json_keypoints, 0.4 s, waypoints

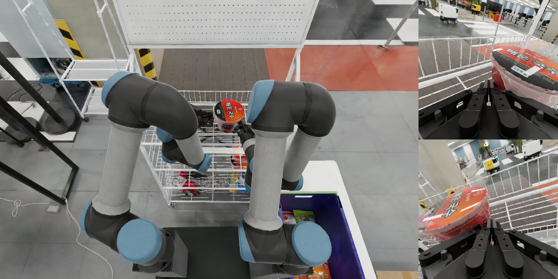R 521 -100 975, 94 14 -33, 2 -94 -33, 1. L 577 35 976, 63 -68 -37, -65 -73 22, 1. Camera -112 37 1817, 54 2 -84, 1 -100 -1
{"right": {"points": [408.4, -116.2, 1013.8, 520.3, -89.6, 978.2, 520.9, -109.5, 971.2]}, "left": {"points": [501.2, 116.2, 1020.1, 570.5, 27.1, 978.0, 584.3, 42.6, 973.2]}}

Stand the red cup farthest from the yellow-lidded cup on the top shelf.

{"right": {"points": [403.5, -126.5, 1015.5, 515.3, -99.8, 979.7, 516.0, -118.7, 973.2]}, "left": {"points": [506.8, 125.7, 1019.0, 575.4, 36.1, 977.0, 588.9, 51.0, 972.2]}}
